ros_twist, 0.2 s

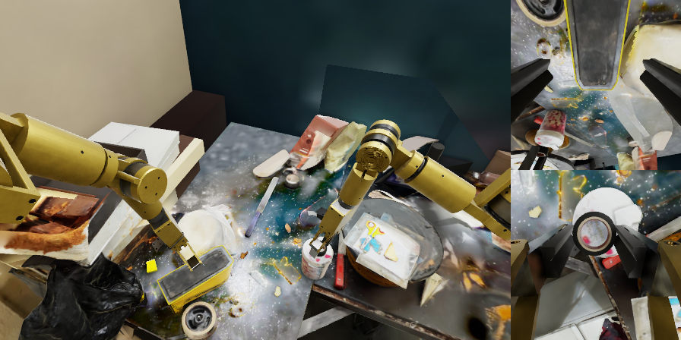R 468 -145 147, 11 12 -99, 70 -71 -1, 42. L 416 206 167, 16 -21 -97, 80 60 0, 89. Camera -28 28 879, 75 2 -66, 3 -100 0

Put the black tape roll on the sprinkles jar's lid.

right_twist: {linear: {x: 0.007, y: 0.007, z: -0.033}, angular: {x: 0.05, y: -0.04, z: -0.34}}
right_gripper: {position: 0.032}
left_twist: {linear: {x: 0.000, y: 0.000, z: 0.000}, angular: {x: 0.00, y: 0.00, z: 0.00}}
left_gripper: {position: 0.091}
